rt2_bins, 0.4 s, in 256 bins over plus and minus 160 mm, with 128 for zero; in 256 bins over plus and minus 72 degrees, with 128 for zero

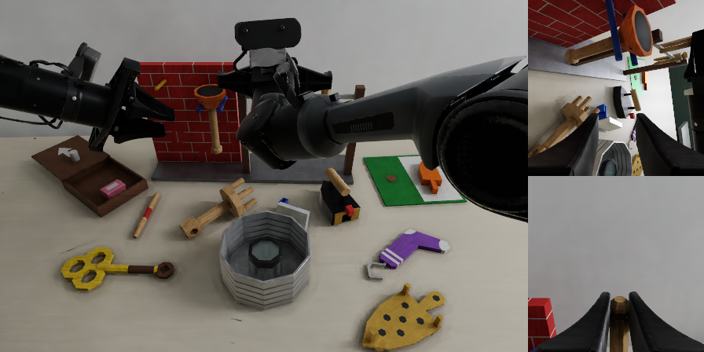R 568 -37 239, 100 -6 0, -6 -100 -1, 14. L 475 138 187, 38 -78 -50, -12 -58 81, 30. Camera 5 -20 452, 78 1 -62, 0 -100 -2

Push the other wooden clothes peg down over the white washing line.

0 128 128 116 128 128 128 255 128 128 128 128 128 128 177
